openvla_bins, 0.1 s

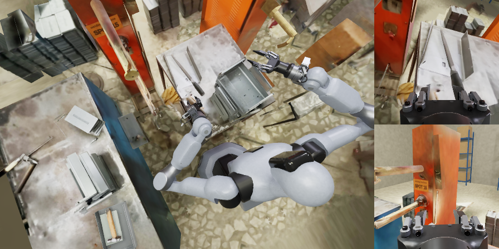R 314 -331 916, -85 -46 26, 50 -85 15, 56. L 28 -161 1183, -15 -60 78, 84 -50 -22, 47. Camera 1267, 0 -17 -99

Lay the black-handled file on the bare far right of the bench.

128 128 128 128 128 128 160 132 120 133 128 128 128 147
